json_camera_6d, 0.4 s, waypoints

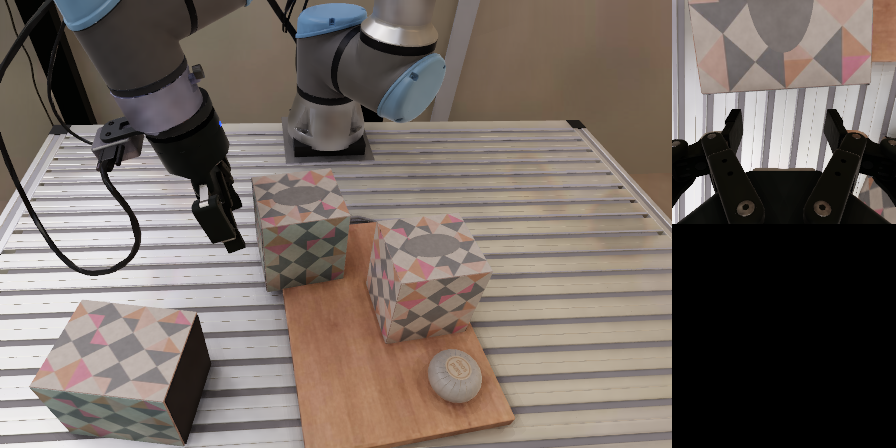R -131 1 580, 19 67 72, 20 69 -69, 71. Camera 512, 6 -71 -70
{"arm": {"position": [-0.131, 0.001, 0.580], "rotation": [0.962, -0.274, 0.000, 0.198, 0.692, -0.694], "gripper": 0.071}}

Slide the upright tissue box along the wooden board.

{"arm": {"position": [-0.092, 0.008, 0.600], "rotation": [0.961, -0.276, 0.001, 0.200, 0.694, -0.692], "gripper": 0.071}}
